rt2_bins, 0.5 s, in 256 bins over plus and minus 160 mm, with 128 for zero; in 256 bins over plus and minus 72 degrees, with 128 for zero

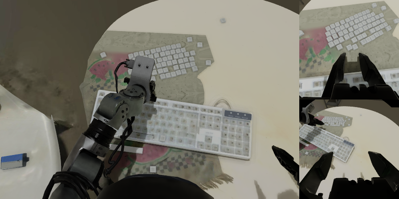R 240 -264 190, 71 36 -61, 43 -90 -4, 82. L 420 59 42, 68 -14 -72, -18 -98 2, 29. Camera 96 17 699, 38 4 -92, 10 -100 0

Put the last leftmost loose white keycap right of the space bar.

0 128 128 128 128 128 128 0 128 127 118 128 129 129 160
